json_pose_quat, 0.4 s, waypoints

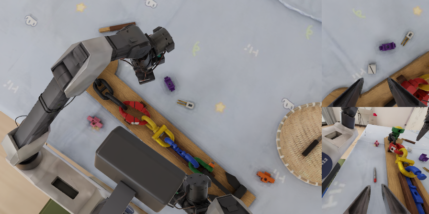R 161 -55 62, 9 71 -70, 99 0 13, 22. L 396 191 93, 0 -3 -100, -60 -80 2, 49. Camera 167 -38 1190, 15 11 -98, 58 -82 0
{"right": {"position": [0.161, -0.055, 0.062], "rotation": [0.227, -0.634, -0.670, -0.313], "gripper": 0.022}, "left": {"position": [0.396, 0.191, 0.093], "rotation": [0.012, 0.948, -0.317, 0.006], "gripper": 0.049}}

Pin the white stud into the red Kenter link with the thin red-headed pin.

{"right": {"position": [0.160, -0.057, 0.060], "rotation": [0.227, -0.634, -0.671, -0.309]}, "left": {"position": [0.399, 0.198, 0.081], "rotation": [0.001, 0.941, -0.337, -0.005], "gripper": 0.050}}
